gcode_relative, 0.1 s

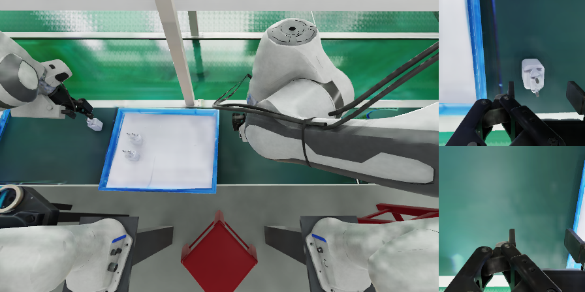R 322 -105 180, -1 0 -100, 2 100 0, 61. L 430 512 98, -1 -2 -100, 5 100 -2, 64. Camera 71 3 713, 36 -1 -93, 0 -100 0

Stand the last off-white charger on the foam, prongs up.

T1 G91 G1 X0.0 Y0.0 Z0.0 A0.0 B0.0 C0.0 S60.5
T2 G91 G1 X-0.2 Y0.0 Z-9.1 A0.2 B0.1 C-0.5 S64.3
